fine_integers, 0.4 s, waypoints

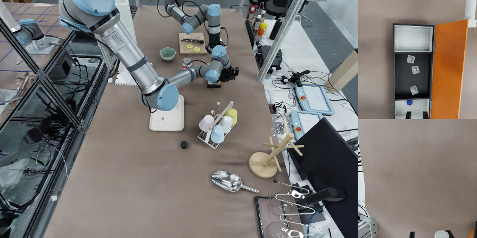R 721 -153 124, 45 25 -86, -88 -1 -47, 43. L 607 2 190, 17 -14 -98, 98 1 17, 17. Camera 413 -1138 1000, -3 58 -81, 100 6 0
72100,-15270,12395,-19126,17834,-2303,4334,60662,244,19041,20695,20602,371,1734

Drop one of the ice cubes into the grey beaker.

72094,-15266,12388,-19121,17828,-2314,4359,60674,244,24007,20666,20592,379,0
